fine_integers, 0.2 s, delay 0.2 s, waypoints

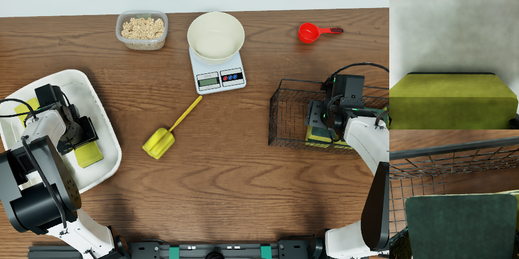R 367 -297 65, 45 -9 -89, -19 -98 0, 66. L 317 383 25, 14 7 -99, 43 -90 -1, 56. Camera 17 26 915, 34 3 -94, -1 -100 -4
36707,-29741,6468,29905,-2861,7331,6579,31728,38275,2534,-30188,-6774,-2292,5571

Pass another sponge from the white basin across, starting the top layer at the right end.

36878,-29331,11691,29863,-2916,7514,6640,31928,38365,9063,-30245,-6776,-2439,5222
